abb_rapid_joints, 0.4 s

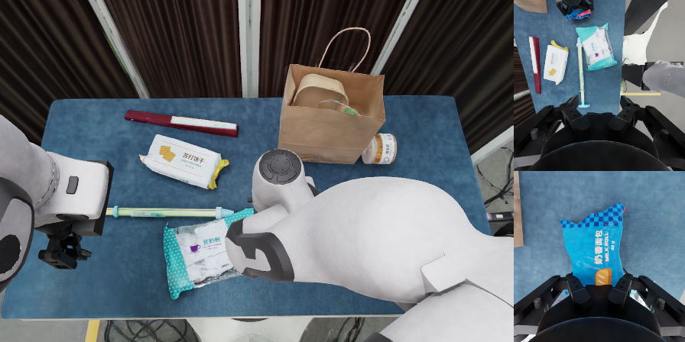R joints 26 19 0 -144 2 163 61, 418 -51 27, 1 1 -100, -99 -14 -1, 68. L joints 0 -41 0 -154 1 112 45, 328 252 316, 0 2 -100, -100 1 0, 85. Camera 190 -12 869, 39 -1 -92, 0 -100 1
T_ROB_R: MoveAbsJ [25.5,18.6,-0.3,-143.9,1.5,163.2,61.0], vmax, fine, tool0;
T_ROB_R: g_MoveTo 67.6;
T_ROB_L: MoveAbsJ [-0.1,-41.2,-0.1,-153.7,0.9,112.5,45.3], vmax, fine, tool0;
T_ROB_L: g_MoveTo 85.0;

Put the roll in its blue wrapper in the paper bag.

T_ROB_R: MoveAbsJ [15.0,-0.7,5.8,-149.3,27.4,152.1,35.7], vmax, fine, tool0;
